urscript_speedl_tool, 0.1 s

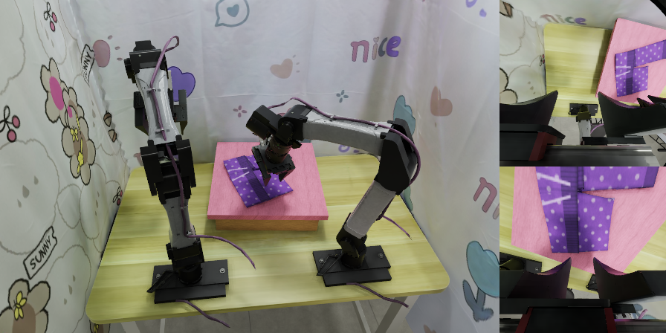R 69 668 731, -17 90 41, 92 -1 40, 47. L -235 527 778, -5 87 49, 99 -1 13, 87. Camera 841, 0 65 76, 100 0 0

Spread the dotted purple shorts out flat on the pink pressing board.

speedl(in_tool([-0.010, -0.024, 0.012, -0.01, 0.03, -0.04]), a=5) # right
rq_move(120) # right
speedl(in_tool([0.000, 0.000, 0.000, 0.00, 0.00, 0.00]), a=5) # left
rq_move(0) # left
